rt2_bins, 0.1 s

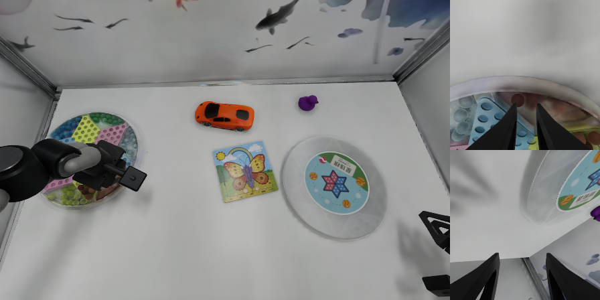R 377 -460 86, 69 7 -72, 39 80 46, 44. L 501 261 33, -1 0 -100, -92 40 1, 18. Camera 350 -4 551, 39 -2 -92, -1 -100 1

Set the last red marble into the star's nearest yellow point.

0 128 128 128 128 128 128 127 128 128 128 127 129 128 206
